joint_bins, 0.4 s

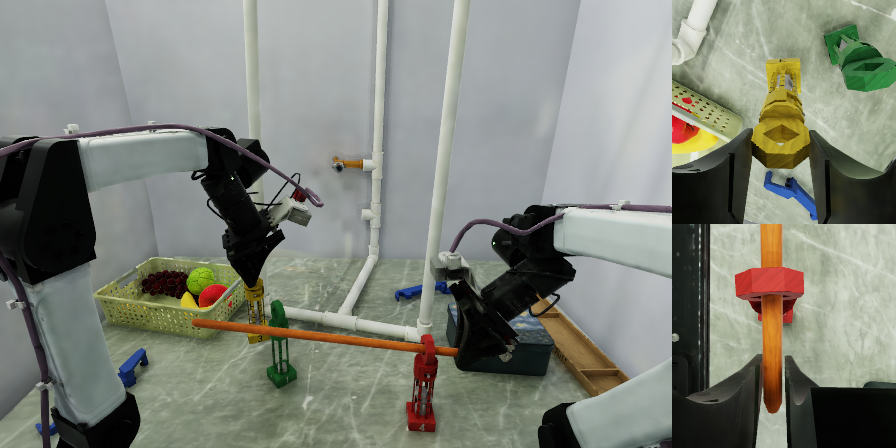R joints 7 61 47 -71 -46 -82, 148 -188 134, -1 72 -69, 100 2 1, 12. L joints -25 89 87 -69 13 45, 284 164 197, 21 -34 -92, -94 -34 -8, 38. Camera -321 -11 520, 94 3 -35, 3 -100 0

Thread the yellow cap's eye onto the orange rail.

128 128 128 128 128 128 0 151 104 109 104 138 173 0
